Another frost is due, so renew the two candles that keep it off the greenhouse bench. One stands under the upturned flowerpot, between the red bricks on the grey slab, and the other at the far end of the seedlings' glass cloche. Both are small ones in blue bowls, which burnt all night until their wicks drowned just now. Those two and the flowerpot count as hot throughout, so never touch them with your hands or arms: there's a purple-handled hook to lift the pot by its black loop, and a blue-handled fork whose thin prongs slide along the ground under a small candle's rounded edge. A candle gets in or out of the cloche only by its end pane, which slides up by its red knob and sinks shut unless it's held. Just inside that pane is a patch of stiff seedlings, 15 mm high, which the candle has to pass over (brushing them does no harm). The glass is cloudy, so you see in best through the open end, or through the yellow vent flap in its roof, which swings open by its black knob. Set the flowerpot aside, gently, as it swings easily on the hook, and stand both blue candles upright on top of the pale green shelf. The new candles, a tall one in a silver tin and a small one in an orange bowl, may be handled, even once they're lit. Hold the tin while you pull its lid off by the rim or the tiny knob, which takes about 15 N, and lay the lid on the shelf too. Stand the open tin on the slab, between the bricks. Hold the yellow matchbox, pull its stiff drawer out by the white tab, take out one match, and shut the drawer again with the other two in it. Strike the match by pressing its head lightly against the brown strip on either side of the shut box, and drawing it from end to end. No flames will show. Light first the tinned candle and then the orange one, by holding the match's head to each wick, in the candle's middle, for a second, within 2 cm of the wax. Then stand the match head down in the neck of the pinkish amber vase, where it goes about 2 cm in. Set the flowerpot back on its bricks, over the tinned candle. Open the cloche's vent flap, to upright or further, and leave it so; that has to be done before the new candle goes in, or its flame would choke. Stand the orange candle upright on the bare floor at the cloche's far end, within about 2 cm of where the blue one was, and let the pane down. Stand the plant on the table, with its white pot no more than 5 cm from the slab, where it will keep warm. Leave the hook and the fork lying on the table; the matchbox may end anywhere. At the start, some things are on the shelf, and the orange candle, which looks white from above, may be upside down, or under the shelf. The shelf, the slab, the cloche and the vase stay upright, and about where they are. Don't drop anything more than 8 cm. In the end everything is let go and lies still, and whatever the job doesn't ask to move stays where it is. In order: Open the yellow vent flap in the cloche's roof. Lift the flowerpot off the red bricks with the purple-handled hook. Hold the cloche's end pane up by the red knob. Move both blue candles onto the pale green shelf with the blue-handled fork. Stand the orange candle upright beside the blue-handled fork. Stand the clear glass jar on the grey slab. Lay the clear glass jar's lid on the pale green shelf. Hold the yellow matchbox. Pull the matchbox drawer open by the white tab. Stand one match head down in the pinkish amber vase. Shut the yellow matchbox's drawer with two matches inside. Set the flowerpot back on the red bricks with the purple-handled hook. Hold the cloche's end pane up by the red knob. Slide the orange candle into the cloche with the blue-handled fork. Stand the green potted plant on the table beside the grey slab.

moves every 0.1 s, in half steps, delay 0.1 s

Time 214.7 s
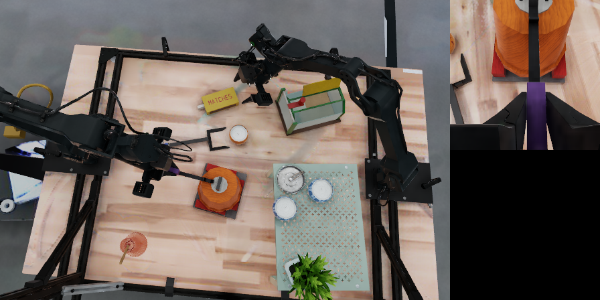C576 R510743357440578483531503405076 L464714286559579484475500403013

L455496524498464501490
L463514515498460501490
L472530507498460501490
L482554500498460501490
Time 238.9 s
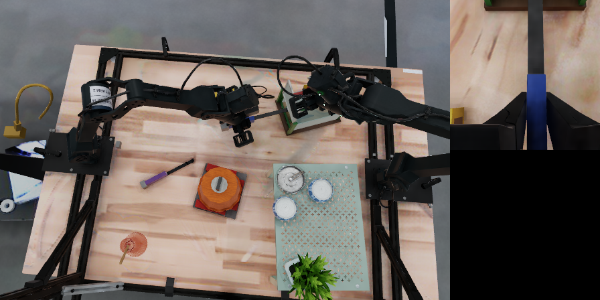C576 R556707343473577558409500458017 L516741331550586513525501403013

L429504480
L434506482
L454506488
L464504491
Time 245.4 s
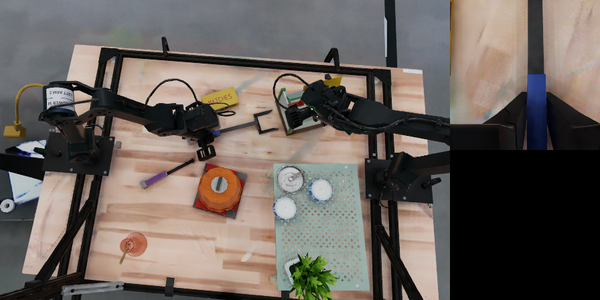C576 R557723341473577558410501457079 L491751323551585514525500403013

R505474488
R504470486
R505472488
R505472488
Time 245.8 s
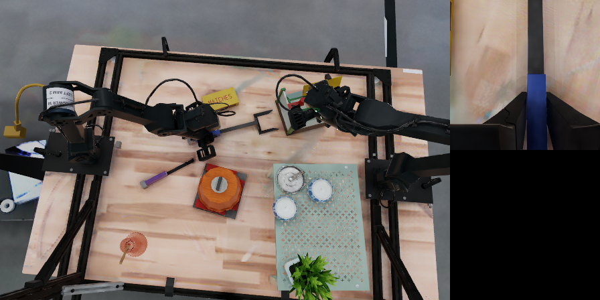C576 R557718339473577558410501457079 L491751323551585514525500403013

R502482490
R502482493
R499476493
R499470493
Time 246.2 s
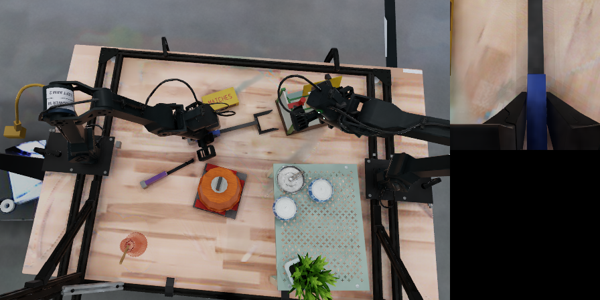C576 R558714338474577558410501457079 L491751323551585514525500403013

R500484497
R500494500
hold
hold
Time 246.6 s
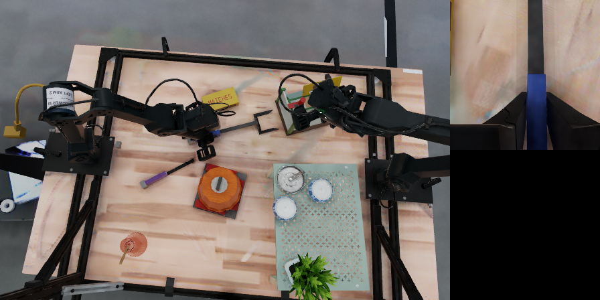C576 R558712337473577558410501457079 L491751323551585514525500403013

hold
R490496488498494501500
R464488457498474504500
R433476415496446508500
R413464369497420513500
R410450325498400517500
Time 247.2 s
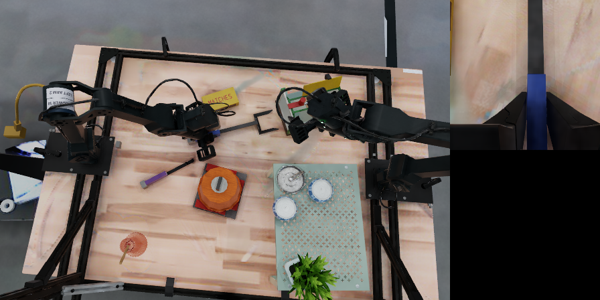C576 R546708322453576544428495431079 L491751323551585514525500403013

R425434290499386521500
R454424268502376524500
R492420261504376530500
R528416270505380535500
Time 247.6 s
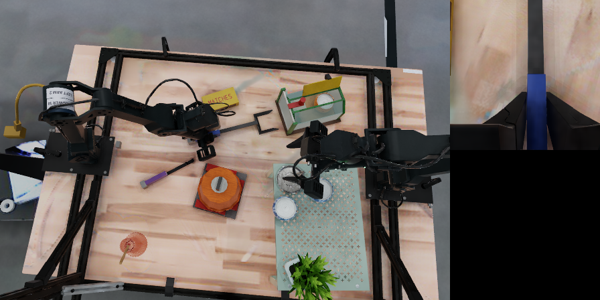C576 R536694277425566490504490401079 L491751323551585514525500403013

R558420294504392536500
R571428335501410533500
R569444379499430527500
R548464432498458517500
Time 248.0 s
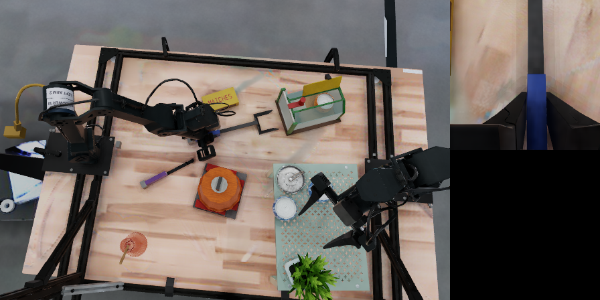C576 R547682244433551446561497421079 L491751323551585514525500403013

R521484475499484508500
R503494495
hold
hold
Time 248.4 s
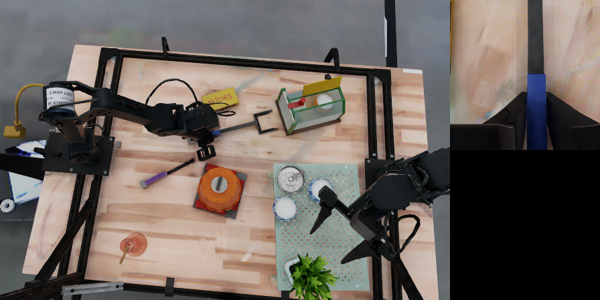C576 R551678238437547438571500429079 L491751323551585514525500403013

hold
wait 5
R501510494500506500500 L500500500500500500540
R504522489500512500500 L500500500500500500540
R502520490500512500500 L500500500500500500540
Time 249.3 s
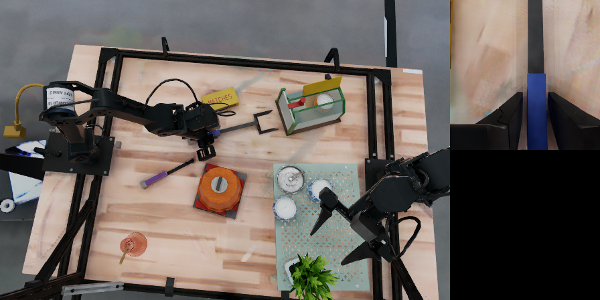C576 R552680237435547440568500427079 L491751323551585513525500403039

R502518490499514498500 L496490501500500500521
R505520488499514498500 L492482496500500500507
R504526486500516500500 L488480495
R504524489500516500500 L490480498
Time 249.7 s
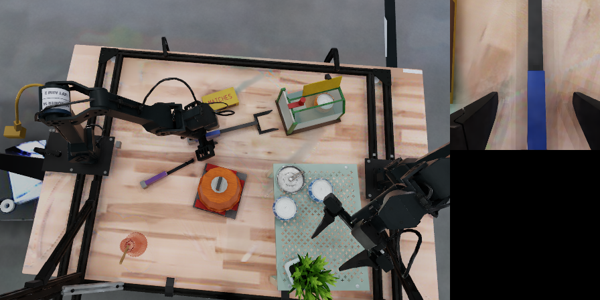C576 R552684235430547447561500420079 L490748322551585513525500403060

R504522489500516500500 L487480497
R504524486499516498500 L486476496
R504526486499516498500 L486474496
R505524488499514498500 L487474497
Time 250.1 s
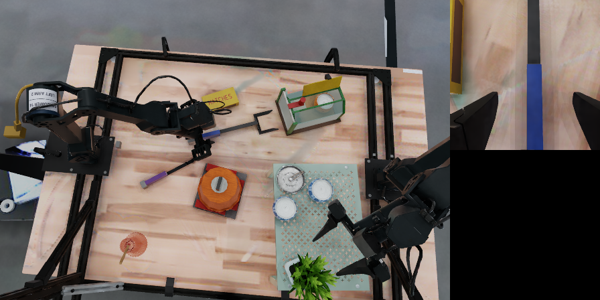C576 R553689232425547454552500415079 L487744322551585513525500403060

R503524487500514500500 L485478497
R500524487500514500500 L485482497
R499526486500514500500 L483482498
R499526486499514498500 L480482498
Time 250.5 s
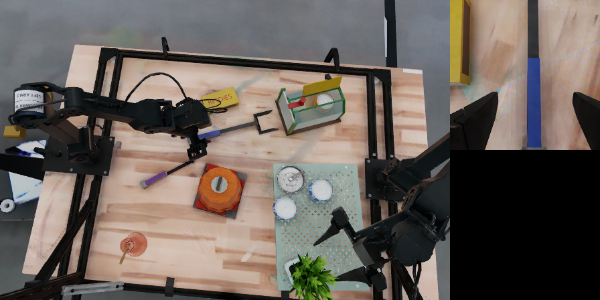C576 R554694229421547462544501410079 L484740321551585513525500403060

R499516493500510500500 L489486499
R494512492 L487488500
R487514490500504500500 L482486500
R484516490 L480484498
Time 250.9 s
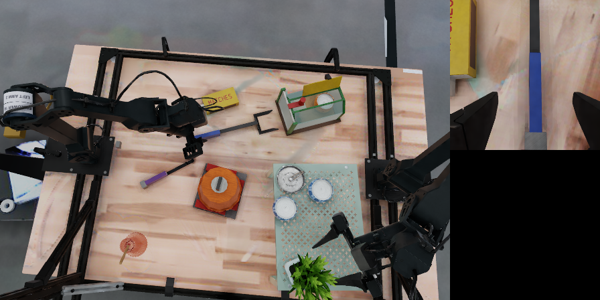C576 R553697228419547465539500408079 L482737321551585514525500403060

R485516491500504500500 L480486498
R492508496 L489490499
R492506496 L492492499
R489508496 L489492499
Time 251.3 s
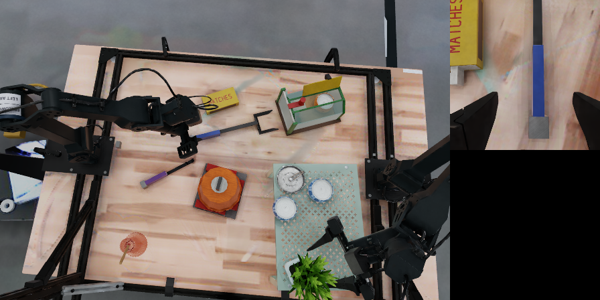C576 R550699226418547467538501407079 L478735321551585514526501403060

R488508495 L486490499
R489506493 L487490500
R491504495 L490490500
R489506496 L492492499
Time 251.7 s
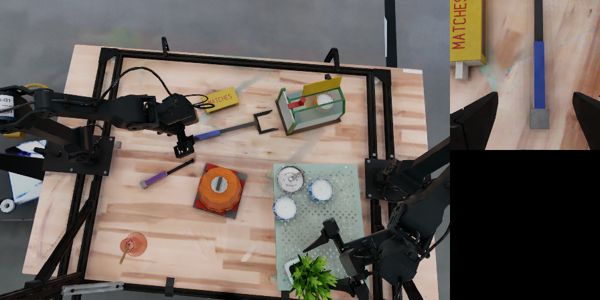C576 R548701225418547467537500407079 L476733321551585514526501403060

R490504498 L490492498
R495502497 L494494499
R495500497 L494496499
R495502497 L494494499
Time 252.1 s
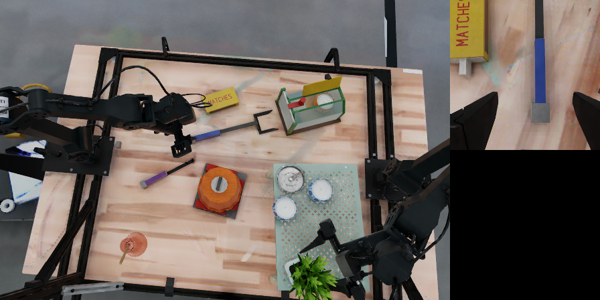C576 R547701225418547467537500407079 L475732321551585514526501403060

R493504498 L492494499
R493504498 L492494499
R492504496 L494494499
R493504495 L493494498
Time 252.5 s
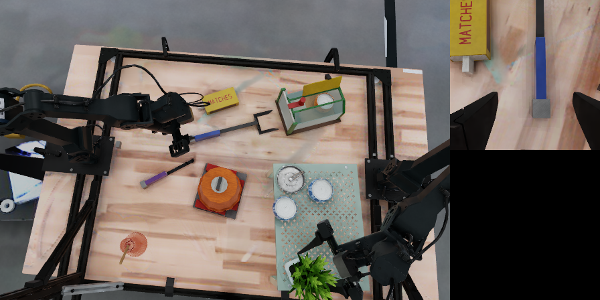C576 R545702224418547467537500407079 L473731321551585514526501403060

R493502495 L493494498
R493502498 L492494499
R493502498 L493494501
R495504497 L494494499
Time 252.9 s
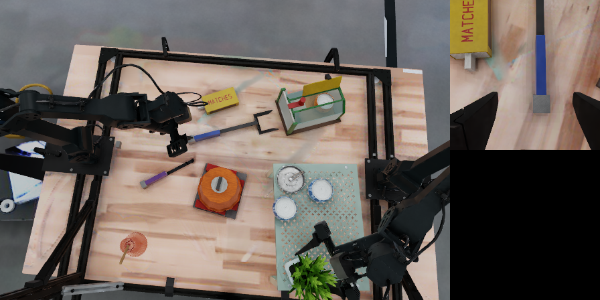C576 R544703224418547467537500407079 L472730321551585514526500403060

R496500498 L497496500
hold
hold
hold
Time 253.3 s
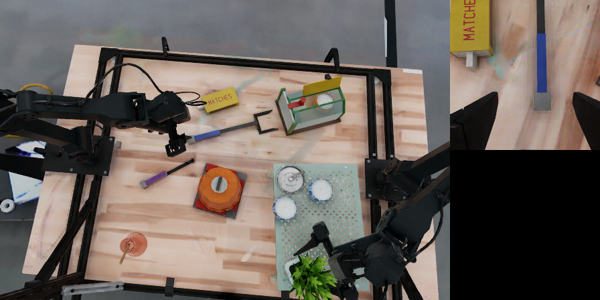C576 R543703223418547467537500407079 L471729321551585514526500403060

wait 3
R500498500498502501460
R500500497500500500460
R500500500500500500471
R500500500500500500485
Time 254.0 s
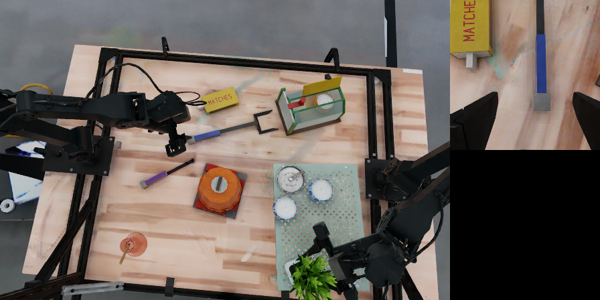C576 R543703223418547467537500407051 L471729321551585514525500403060

R500502500500502500488
R500502500500500500489
R498502501500500500489
R500488500
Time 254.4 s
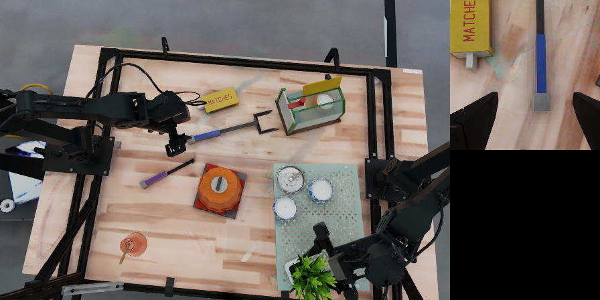C576 R543703223418547467537500407050 L471729321551585514525500403060

R502478499
R500480500
R500476500
R500472500
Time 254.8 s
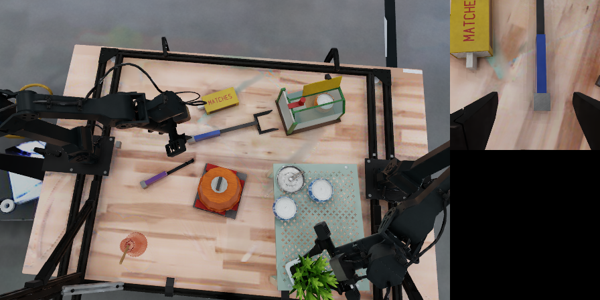C576 R543700223418548468537501407050 L471729321551585514525500403060

R499474498
R497486500
R498494501
R500496500
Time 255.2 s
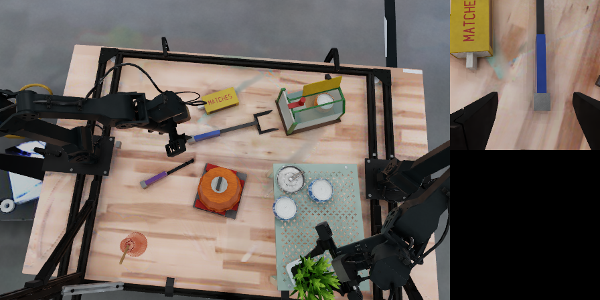C576 R543698223418548468537501407050 L471729321551585514525500403060

hold
hold
R497496500
R498496501
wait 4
R496498501
R482498507503498497490
R463498515506496495490
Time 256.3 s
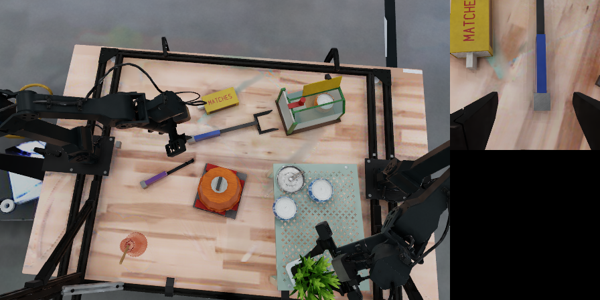C576 R542697224418548468537500407050 L471729321551585514525500403060

R445496527509496492490
R431494539509494492490
R418494555511492491490
R411490568509492492490
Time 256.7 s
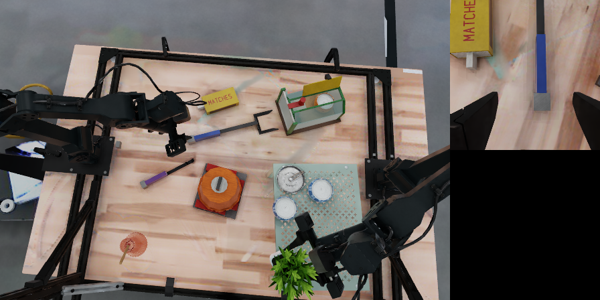C576 R528696231422554468540504409050 L471729321551585514525500403060

R411488584506490492490
R410486602505490493490
R414482620502490496490
R423480630499490498490
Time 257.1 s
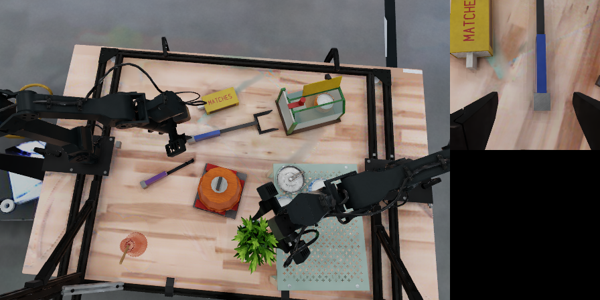C576 R512694248427559465545504411050 L471729321551585514525500403060

R438476639496490501490
R452474643494490505490
R466474642494492508490
R480474633495494509490
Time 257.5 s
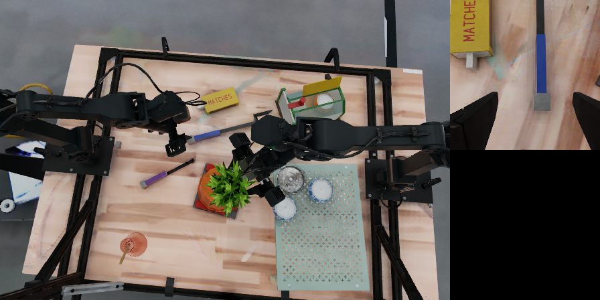C576 R500689276428556459550501414050 L471729321551585514525500403060

R491476619495496509490
R499478599495498509490
R503484576496498508490
R503492544497498505490
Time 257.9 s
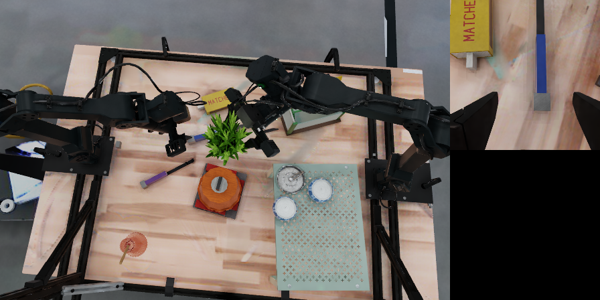C576 R498684301425549455552501414050 L471729321551585514525500403060

R501496517
hold
hold
hold
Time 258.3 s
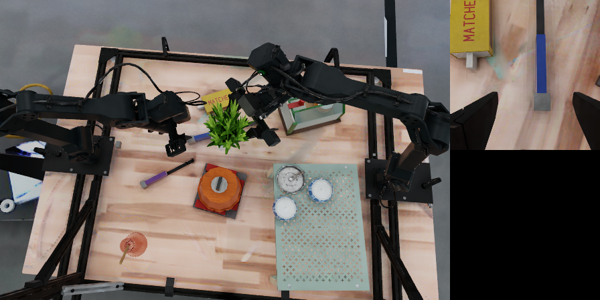C576 R498683303425547454553501415050 L471729321551585514525500403060

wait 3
R498514501502498499490
R491546508503492497490
R486590517505484496490
R485626526506478495490
R490650529505474496490
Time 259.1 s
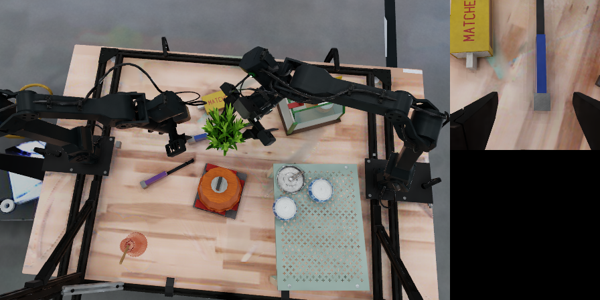C576 R497695305429550449559501419050 L471729321551585514525500403060

R498656525502472499490
R509652521498474501490
R516632516497478503490
R516602510495484504490
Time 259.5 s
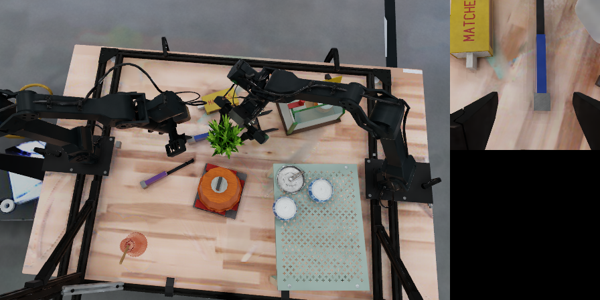C576 R498725309440550438572501431050 L471729321551585514525500403060

R511562504497490503490
R504524502
R500504500
hold
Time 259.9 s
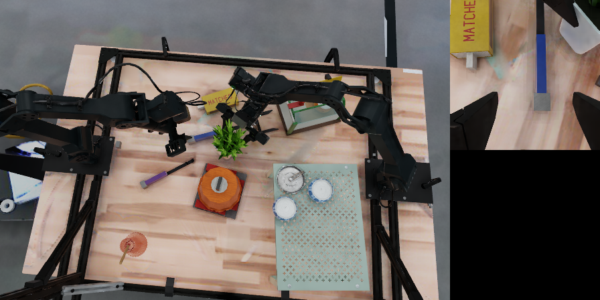C576 R500736310443548433576500435050 L471729321551585514525500403060

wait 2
R500504497
R499508496
R499510496
R499510496
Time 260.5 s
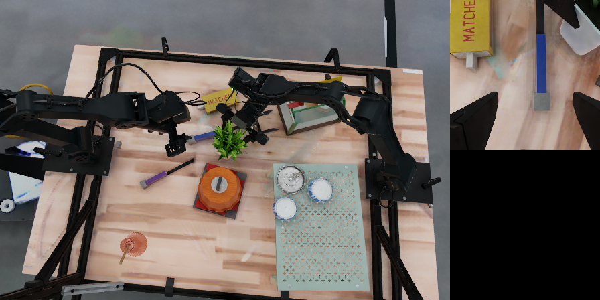C576 R500737310443548433577501436050 L471729321551585514525500403060

R499508496
R501510494
R499508493499502498490
R499508496
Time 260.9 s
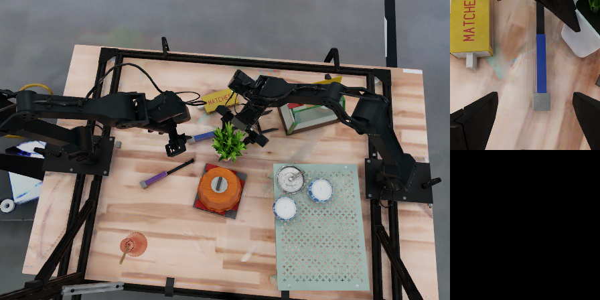C576 R500739309443548433576501436050 L471729321551585514525500403060

R499506498
R499506498
R500508500
R500510500
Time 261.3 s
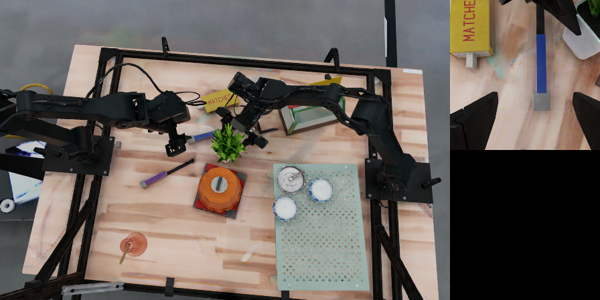C576 R499740308443548433576500435050 L471729321551585514525500403060

R500512500
R500508500
R502506499
hold
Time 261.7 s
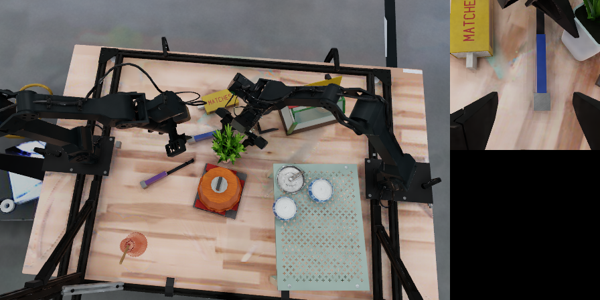C576 R499741308443547433576500435050 L471729321551585514525500403060

hold
hold
R500502500500500500527
R500502500500500500527
